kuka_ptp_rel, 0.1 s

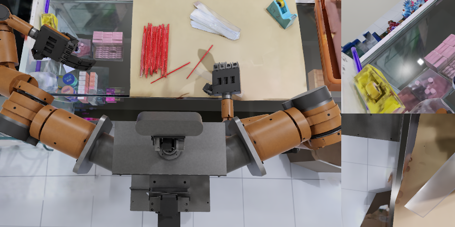R joints 102 -95 13 89 -76 -103 -110, 306 -250 16, 4 -13 -99, -81 57 -11, 65, tips -94 -72 151, -115 -138 153, -90 -157 152, -37 -91 43, -19 -109 35. L joints -91 -31 -116 64 -122 -125 -36, 439 511 90, 57 1 -82, 2 -100 0, 151, tips -94 46 167, -183 207 115, -159 231 111, -37 90 43, -19 109 34. Camera -146 -6 1270, 22 1 -98, 1 -100 0

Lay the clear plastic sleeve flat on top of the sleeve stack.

R: PTP_REL {A1 -0.09, A2 0.14, A3 -0.01, A4 -0.01, A5 0.02, A6 0.01, A7 0.02}
R: GRIP(49.2)
R: SET_thumb({thumb_x 0.5, thumb_y -2.0, thumb_z -1.8})
R: SET_index({index_x 9.0, index_y 11.5, index_z -2.2})
R: SET_middle({middle_x 9.6, middle_y 12.8, middle_z -1.4})
